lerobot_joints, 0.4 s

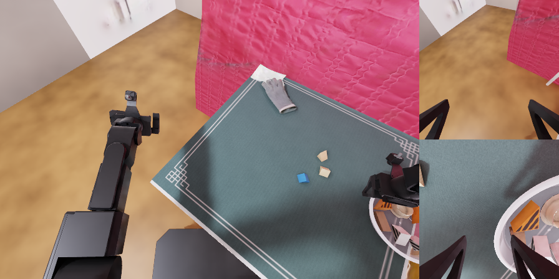R joints 12 51 7 -82 -59 -14 67, 352 -499 74, 0 2 -100, -29 -96 -1, 57. L joints 7 -7 -1 85 0 0 -35, 612 261 149, 84 8 -54, 1 -99 -14, 99. Torso joints 22. Base. Camera 218 26 667, 50 -1 -87, -1 -100 1
{"right_j1.pos": 12.2, "right_j2.pos": 50.8, "right_j3.pos": 7.4, "right_j4.pos": -82.1, "right_j5.pos": -58.6, "right_j6.pos": -13.6, "right_j7.pos": 66.8, "right_grip.pos": 57, "left_j1.pos": 6.6, "left_j2.pos": -7.5, "left_j3.pos": -0.7, "left_j4.pos": 84.7, "left_j5.pos": -0.5, "left_j6.pos": 0.1, "left_j7.pos": -34.5, "left_grip.pos": 99, "t1.pos": 21.8, "forward.pos": 0.0, "left.pos": 0.0, "turn_left.pos": 0.0}

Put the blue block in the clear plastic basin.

{"right_j1.pos": 6.8, "right_j2.pos": 54.1, "right_j3.pos": 17.4, "right_j4.pos": -83.4, "right_j5.pos": -52.1, "right_j6.pos": 6.4, "right_j7.pos": 65.0, "right_grip.pos": 58, "left_j1.pos": 6.6, "left_j2.pos": -7.5, "left_j3.pos": -0.7, "left_j4.pos": 84.7, "left_j5.pos": -0.5, "left_j6.pos": 0.1, "left_j7.pos": -34.5, "left_grip.pos": 99, "t1.pos": 21.8, "forward.pos": 0.0, "left.pos": 0.0, "turn_left.pos": 0.0}
